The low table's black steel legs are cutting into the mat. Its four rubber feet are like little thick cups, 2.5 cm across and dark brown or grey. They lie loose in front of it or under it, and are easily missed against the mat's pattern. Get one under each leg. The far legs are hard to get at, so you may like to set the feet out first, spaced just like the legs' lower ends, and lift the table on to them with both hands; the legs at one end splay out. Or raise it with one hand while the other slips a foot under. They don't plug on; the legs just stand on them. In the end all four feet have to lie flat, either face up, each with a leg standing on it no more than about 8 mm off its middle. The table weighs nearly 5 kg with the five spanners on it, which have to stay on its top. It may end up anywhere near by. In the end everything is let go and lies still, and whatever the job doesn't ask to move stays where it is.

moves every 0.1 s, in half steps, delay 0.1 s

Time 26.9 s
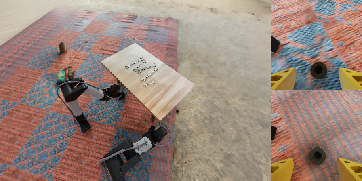C558 R542720298539579547576501435076 L468720386546567559579500439075

R523420491524504515518 L430456511483504476518
R530428504533502523500 L427480517476510471500
R521446511532500518500 L449498503477514477500
R522450517533500523500 L462498499477518475500
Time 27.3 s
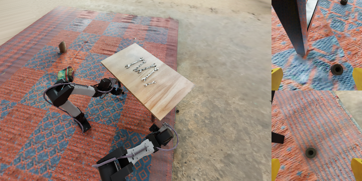C558 R548709296537576553573512432093 L455713394552564556581484444093

R520456517535500529500 L461492505476520471500
R522464515531502526500 L463492505479518473500
R524468515533502528500 L470482510480520469500
R524470515536502535500 L477474519478522465500
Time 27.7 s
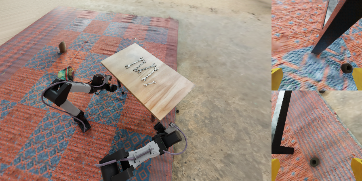C558 R552701297531572562569528434093 L447712398563562548576467444093

R522476513530500530500 L485476520482518471500
R522470515532500530500 L490470527482518469500
R522466519534500533500 L490466533476518469500
R520472517531500528500 L488468533479514473500
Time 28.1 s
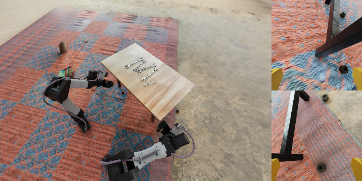C558 R558694299523565572563547438093 L441707407573557538568448448093

R518468516532502530500 L493460539482514469500
R518466518534502535500 L497456542480514467500
R516472518532502532500 L497462540482512471500
R516470518532502532500 L497458542478512469500
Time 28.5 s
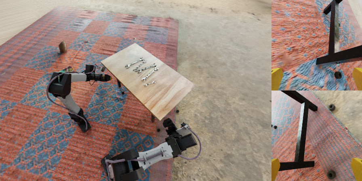C558 R562687301519557580556561444093 L438702417581550531559435452093

R513468522534502537500 L498456546474512468500
R514472520532502534500 L496460544478510471500
R511472522532502536500 L494456546478508469500
R511470524534502537500 L494454550474508466500
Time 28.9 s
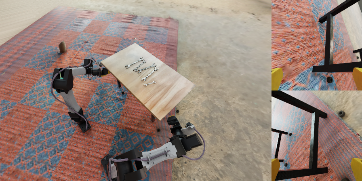C558 R565682304515549586547573450093 L436697425586544524550424458093

R511472522530500532500 L494458546476508469500
R511466526534502537500 L496452546474508466500
R512460532537502539500 L502444549469508462500
R509456539540502548500 L512426550465508457500
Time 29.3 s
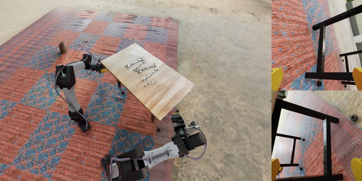C558 R568674308514536592539584462093 L434690436592534518539414467093

R502458545541500554500 L519418543461508457500
R499468542537498555500 L534412521459508460500
R489484541531496558500 L544414506459508462500
R487504537524494560500 L549422496456508466500
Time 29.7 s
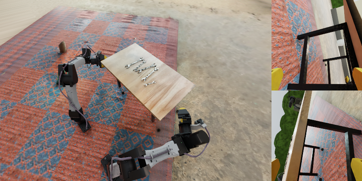C558 R572661314514515598531593481093 L436676445597518516522406472093

R489518537522494559500 L559430481446510469500
R493526537521496557500 L567440468435512473500
R493532535517496557500 L563446464430512477500
R494540528510496550500 L547462468440510484500
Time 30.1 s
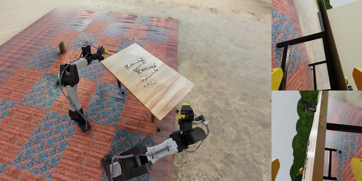C558 R572655319511502599517598496093 L444663447599504512506402479093

R502542531503496541500 L544480473449510491500
R505542537500498530500 L545492480460512495500
R507538541499498522500 L548492484476514497500
R509524539500500514500 L548494488484514498500
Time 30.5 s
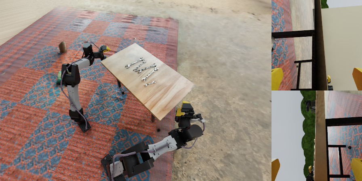C558 R570658325508502600501600498093 L450659444600501507501400497093

R512512532501502508500 L541500493488512498500
R513512526 L535508496488510498500
R513516524 L533510496490510499500
R513520524 L533508496490510501500
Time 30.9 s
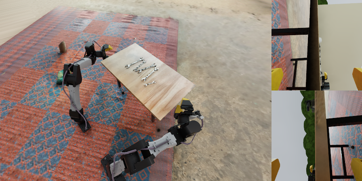C558 R571656328509501600500600499093 L453658445600500504500400499093

R513520524 L533506494492510501500
R513522524 L531504494494510499500
R512524518499502506500 L525508493494508499500
R510526513499502508500 L519512494492506501500
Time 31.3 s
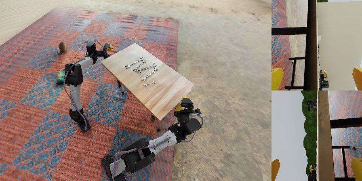C558 R571655330509500600501600499093 L456657445600500502500400499093

R511528509497502508500 L515512494492506501500
R509526507 L515510494494504501500
R509524507 L515510494496504501500
R509526507 L515510494496504501500
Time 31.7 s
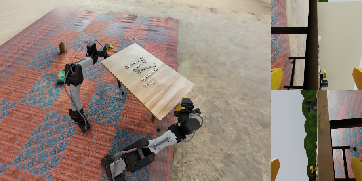C558 R572656330509501600500600499093 L456658445600500501500400502093

R507522507 L513506496
R503516506 L508506497
R501504504 L504504499
hold
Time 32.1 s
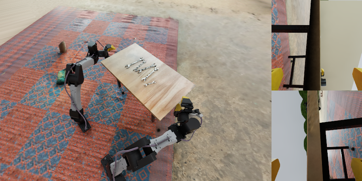C558 R572659331510502600497600498093 L458659444600501500501400503093

hold
hold
hold
hold
